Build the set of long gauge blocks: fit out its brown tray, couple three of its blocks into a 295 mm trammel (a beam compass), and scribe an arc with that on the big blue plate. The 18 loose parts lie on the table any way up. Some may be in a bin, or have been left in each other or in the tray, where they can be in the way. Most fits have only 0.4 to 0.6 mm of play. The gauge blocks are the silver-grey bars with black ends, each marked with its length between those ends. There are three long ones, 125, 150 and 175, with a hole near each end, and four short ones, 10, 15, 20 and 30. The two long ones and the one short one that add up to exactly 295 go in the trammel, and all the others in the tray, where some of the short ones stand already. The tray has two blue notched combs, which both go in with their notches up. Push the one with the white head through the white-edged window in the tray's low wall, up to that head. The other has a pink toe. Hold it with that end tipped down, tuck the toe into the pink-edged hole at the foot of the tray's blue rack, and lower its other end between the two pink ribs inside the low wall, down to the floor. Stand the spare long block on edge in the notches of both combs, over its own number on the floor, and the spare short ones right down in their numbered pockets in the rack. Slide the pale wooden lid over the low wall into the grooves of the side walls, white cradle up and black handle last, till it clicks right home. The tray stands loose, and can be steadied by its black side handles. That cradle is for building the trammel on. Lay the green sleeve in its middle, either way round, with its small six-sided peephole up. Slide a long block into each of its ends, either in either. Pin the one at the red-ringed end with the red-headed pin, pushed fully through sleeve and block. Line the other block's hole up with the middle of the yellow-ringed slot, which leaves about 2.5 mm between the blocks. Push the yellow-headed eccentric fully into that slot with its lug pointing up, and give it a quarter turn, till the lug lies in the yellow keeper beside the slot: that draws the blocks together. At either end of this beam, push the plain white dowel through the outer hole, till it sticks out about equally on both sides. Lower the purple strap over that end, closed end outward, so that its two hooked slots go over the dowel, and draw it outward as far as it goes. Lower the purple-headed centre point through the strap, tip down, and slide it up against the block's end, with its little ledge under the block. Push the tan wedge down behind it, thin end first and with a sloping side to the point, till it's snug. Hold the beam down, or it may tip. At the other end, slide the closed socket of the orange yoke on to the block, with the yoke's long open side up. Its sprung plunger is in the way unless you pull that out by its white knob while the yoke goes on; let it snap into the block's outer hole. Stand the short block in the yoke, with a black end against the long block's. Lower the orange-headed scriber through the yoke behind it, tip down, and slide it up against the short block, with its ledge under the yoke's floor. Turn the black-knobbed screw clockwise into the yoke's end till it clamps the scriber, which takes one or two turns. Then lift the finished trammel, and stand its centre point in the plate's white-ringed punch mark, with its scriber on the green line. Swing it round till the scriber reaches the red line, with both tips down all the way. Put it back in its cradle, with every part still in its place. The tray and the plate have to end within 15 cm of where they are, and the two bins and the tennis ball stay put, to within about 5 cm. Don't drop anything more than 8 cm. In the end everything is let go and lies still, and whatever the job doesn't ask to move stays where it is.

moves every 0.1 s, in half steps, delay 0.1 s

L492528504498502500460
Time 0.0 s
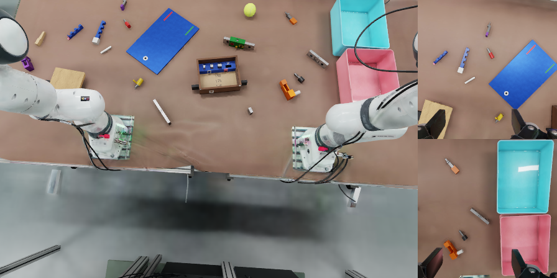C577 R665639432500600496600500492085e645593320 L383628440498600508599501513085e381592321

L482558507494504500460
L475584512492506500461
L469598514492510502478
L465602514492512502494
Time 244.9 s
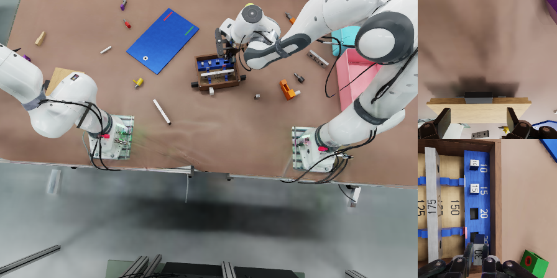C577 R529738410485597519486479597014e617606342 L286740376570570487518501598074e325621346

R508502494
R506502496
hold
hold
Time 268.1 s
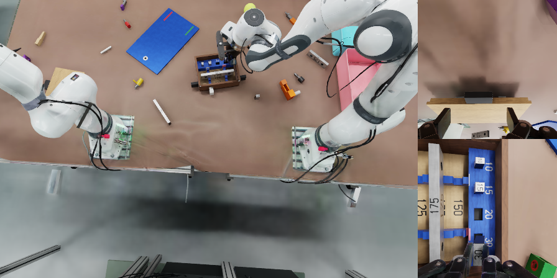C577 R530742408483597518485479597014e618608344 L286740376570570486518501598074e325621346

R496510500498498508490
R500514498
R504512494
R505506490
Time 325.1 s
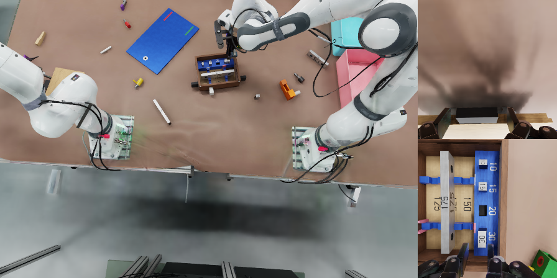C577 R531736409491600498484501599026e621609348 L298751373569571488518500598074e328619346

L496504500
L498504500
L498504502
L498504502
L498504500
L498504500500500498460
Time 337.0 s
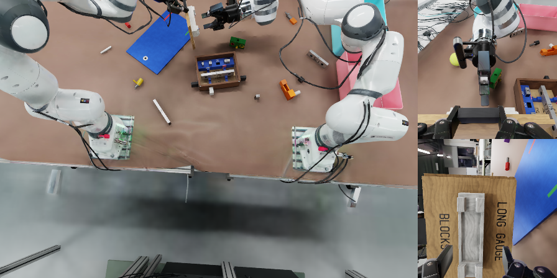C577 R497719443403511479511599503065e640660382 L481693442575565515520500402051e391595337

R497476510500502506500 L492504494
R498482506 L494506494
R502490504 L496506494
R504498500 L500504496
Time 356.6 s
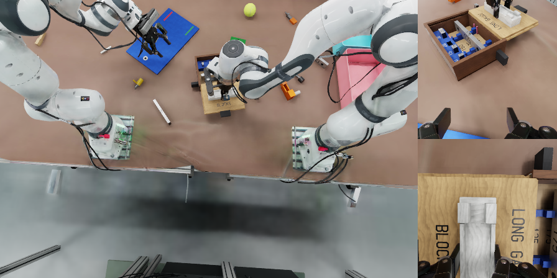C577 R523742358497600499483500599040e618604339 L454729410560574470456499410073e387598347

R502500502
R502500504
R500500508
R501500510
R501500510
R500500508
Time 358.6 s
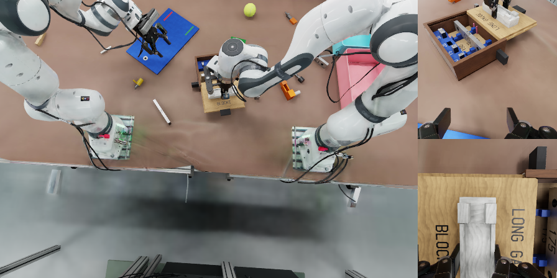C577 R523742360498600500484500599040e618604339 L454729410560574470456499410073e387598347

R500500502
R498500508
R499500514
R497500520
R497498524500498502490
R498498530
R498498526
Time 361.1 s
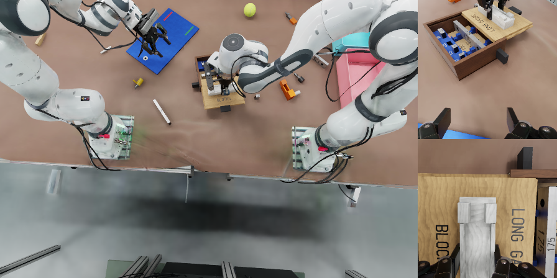C577 R523742365497600500483500598040e619605341 L454729410560574470456499410073e387598347

R498498494500502500510
R498498494500502500510
R500500494
R506506492
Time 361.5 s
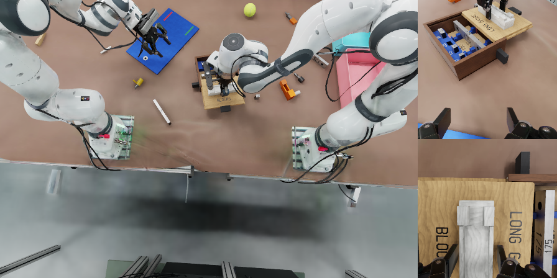C577 R522741365495600500483499598051e619605341 L454729410560574470456499410073e387598347

R508508494
R510508493
R510508493
R508508494
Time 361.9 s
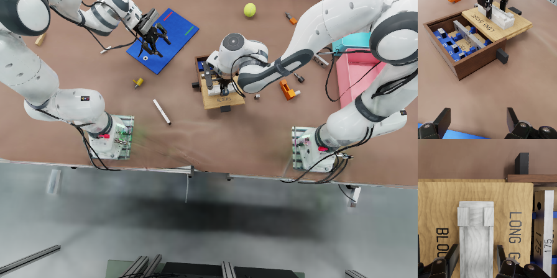C577 R522740365495600500483499599050e619605341 L454729410560574470456499410073e387598347

R506506494
R502506496
R500504498
hold
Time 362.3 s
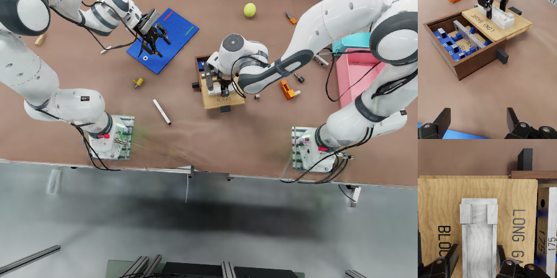C577 R523741364497600500484499599050e619605341 L454729410560574470456499410073e387598347

hold
hold
hold
hold
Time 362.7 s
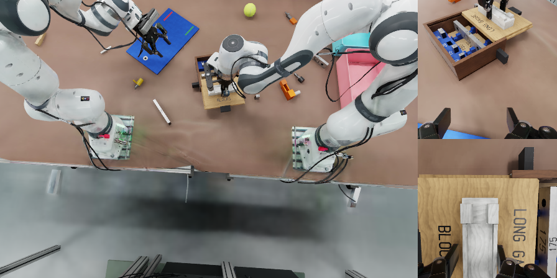C577 R523741364497600500484499599050e619605341 L454729410560574470456499410073e387598347

R495498510502498502500
R493498518506498502500
R490498529508498502500
R488496537508498504500
R485496543506500504500
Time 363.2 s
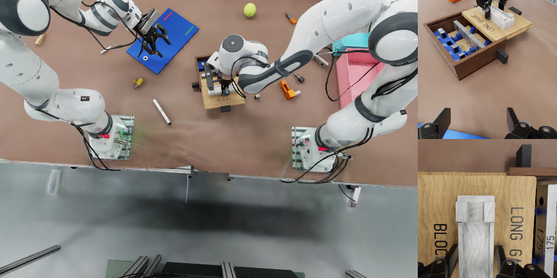C577 R523742365498600502483498599050e618605341 L454729410560574470456499410073e387598347

R483496543506500504500
R481494551504500504500
R481494551504500504500
R481494557504500504500
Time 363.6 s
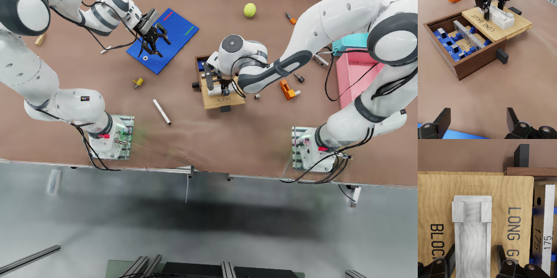C577 R523742366498600502483497598051e618605341 L454729410560574470456499410073e387598347

R480494561504500506500
R479496555
R481498547
R482500541
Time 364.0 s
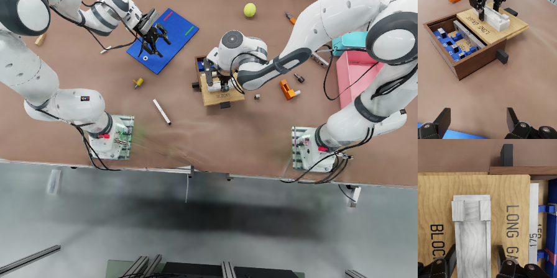C577 R523741371497600504485496599051e618606341 L454729410560574470456499410073e387598347

R484500533
R486502529
R487502525
R487502523
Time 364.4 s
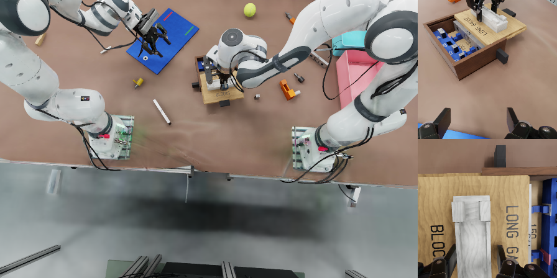C577 R522741373497600504485495599051e618606342 L454729410560574470456499410073e387598347

R487502523
R487502523
R489502521
R491502513
R496502504
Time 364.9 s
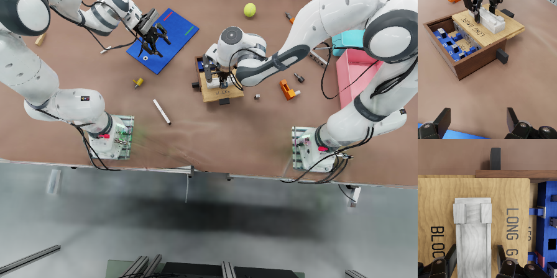C577 R521741376496600505483495598051e618607344 L454729410560574470456499410073e387598347

hold
R504498496
R504496496
R504496496
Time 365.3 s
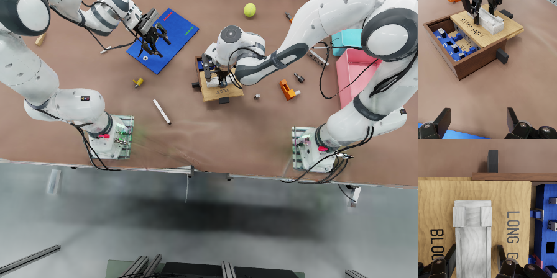C577 R520742376495600504483495598051e617608345 L454729410560574470456499410073e387598347

R504496496
R504496496
R504496496
R504498496
R504498496
R504498496
R504498496
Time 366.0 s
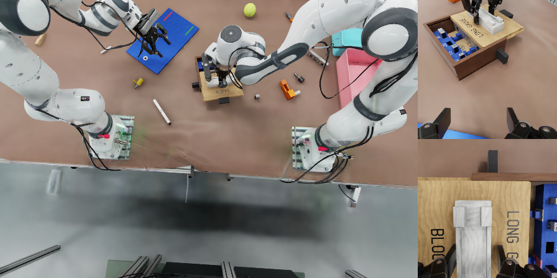C577 R520741376495600504483495598051e618608345 L454729410560574470456499410073e387598347

R503500516
R500500536
R495500554
R490500569
R487502579500498500500
R485508579
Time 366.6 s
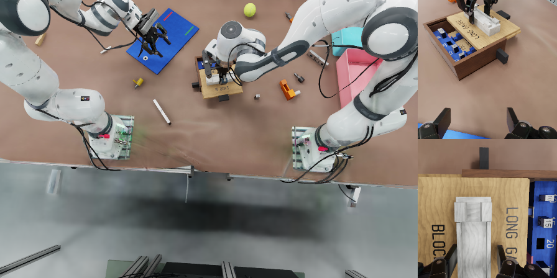C577 R520740381496600505482494598051e618609346 L454729410560574470456499410073e387598347

R484512563
R481514555
R483514549
R484514539
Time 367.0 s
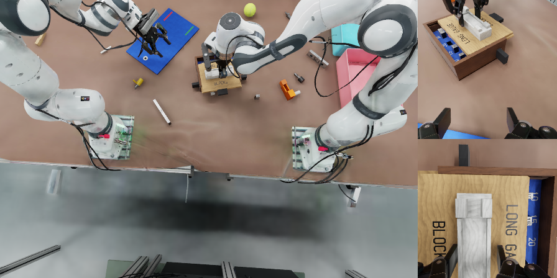C577 R520740389496600505482494598051e618611349 L454729410560574470456499410073e387598347

R484514535
R486514531
R486512531
R486512531
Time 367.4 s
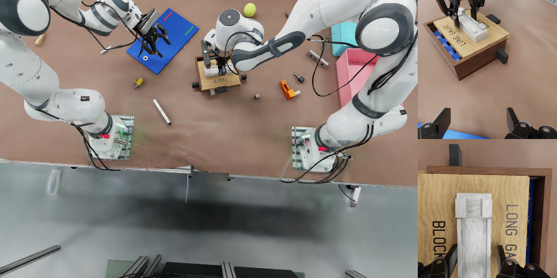C577 R519740392496600505482495598051e618612350 L454729410560574470456499410073e387598347

R486512531
R486514529
R486514529
R486514529
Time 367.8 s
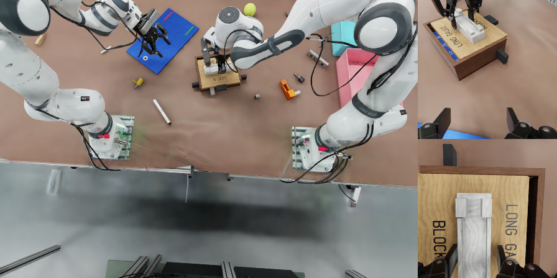C577 R519740394496600505482495598051e618613351 L454729410560574470456499410073e387598347

R486514527
R486514527
R485514525
R485514525
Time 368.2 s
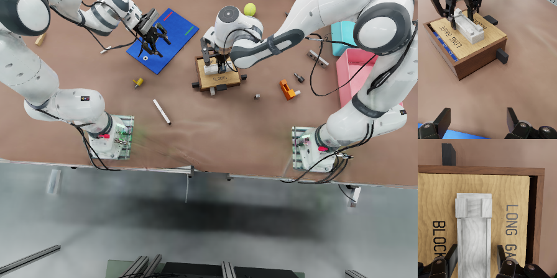C577 R519740395497600505481495598051e618613352 L454729410560574470456499410073e387598347

R485514525
R485514525
R485514525
R487512521
R489510517
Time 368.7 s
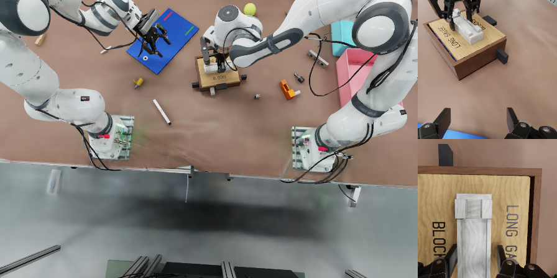C577 R518740396496600504482495598051e617614353 L454729410560574470456499410073e387598347

R491508513
R492506504
R494502504
R496500504
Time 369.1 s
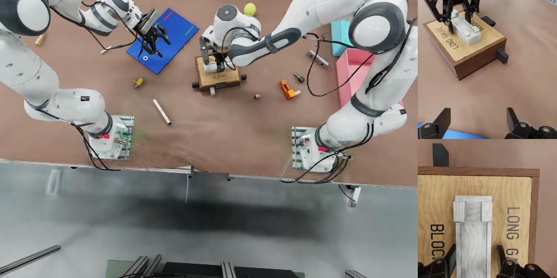C577 R518742397496600504482496598051e616615354 L454729410560574470456499410073e387598347

R496498504
R496498506
R496498506
R496498506
R496498504
R496498504
R496498506
R496498506
R498496500500500502510
R500494494500500502510
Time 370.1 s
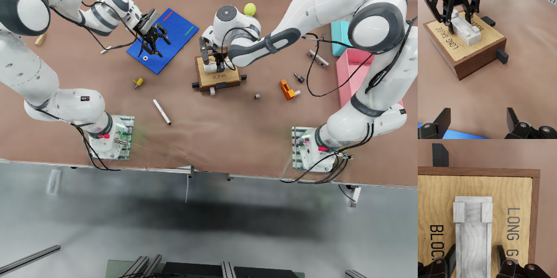C577 R518742397497600504481495598051e616616354 L454729410560574470456499410073e387598347

R499490488500500502509
R502488474
R502474474
R504458474
R507428476
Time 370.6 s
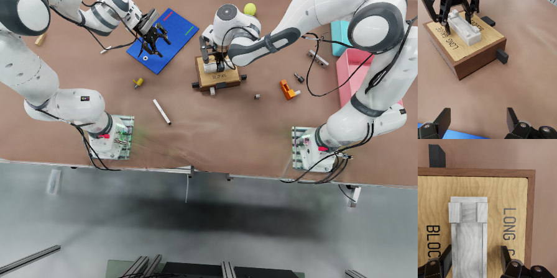C577 R517741398496600504482495598060e616615354 L454729410561574470456499410073e387598347

R509400477
R528396500498508494492
R549402523495514490492
R558422531493516486493
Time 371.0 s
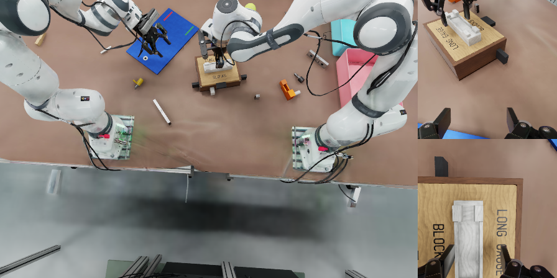C577 R516732401495600506483493598056e618613351 L454729410561574470456499410073e387598347

R564454530489518487500
R564476532487520485500
R564490534485522485500
R560496538485524485500
